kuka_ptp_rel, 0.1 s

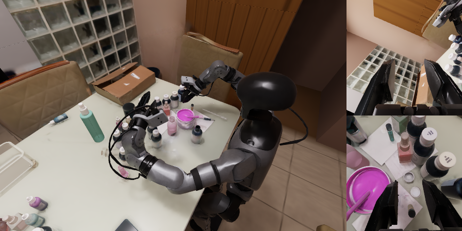R joints -76 -61 28 1 77 81 8, 358 -118 108, 49 42 -76, 65 -76 1, 35. L joints -75 65 -48 40 -47 -60 -45, 358 113 267, 34 -92 20, -27 -30 -91, 42. Camera 22 442 654, 41 -57 -72, -81 -59 0

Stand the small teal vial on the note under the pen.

R: PTP_REL {A1 -2.28, A2 3.09, A3 -0.31, A4 3.16, A5 1.26, A6 1.03, A7 -4.02}
R: GRIP(36.1)
L: GRIP(42.0)
